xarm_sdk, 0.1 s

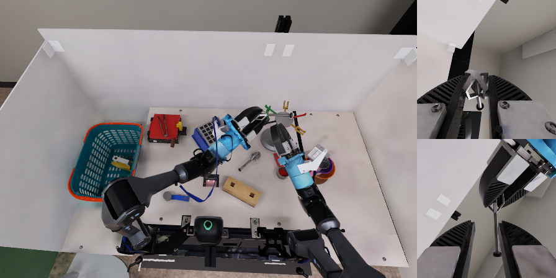R 294 -169 504, 83 42 36, -55 55 63, 34. L 334 -114 518, 63 -72 31, 11 47 87, 28. Camera -89 29 1077, 50 3 -86, 4 -100 -1
right.set_servo_cartesian([293.7, -168.6, 504.4, 59.9, 43.5, 95.0])
right.set_gripper_position(297)
left.set_servo_cartesian([334.0, -114.1, 517.8, 70.6, 22.1, 33.6])
left.set_gripper_position(244)

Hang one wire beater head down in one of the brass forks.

right.set_servo_cartesian([295.2, -169.4, 496.1, 61.2, 43.6, 95.5])
right.set_gripper_position(302)
left.set_servo_cartesian([337.8, -119.6, 486.5, 74.1, 29.9, 37.2])
left.set_gripper_position(0)
